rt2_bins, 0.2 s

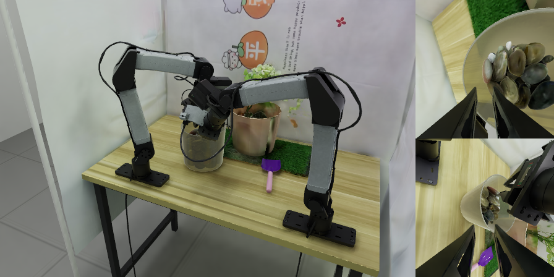R 100 100 178, 52 49 -70, 79 6 61, 35. L 188 194 158, 30 34 -89, -20 -89 -41, 28. Camera -784 -325 676, 80 38 -47, 43 -90 0

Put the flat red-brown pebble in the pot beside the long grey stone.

0 127 131 127 123 116 143 166 127 125 126 136 132 126 185
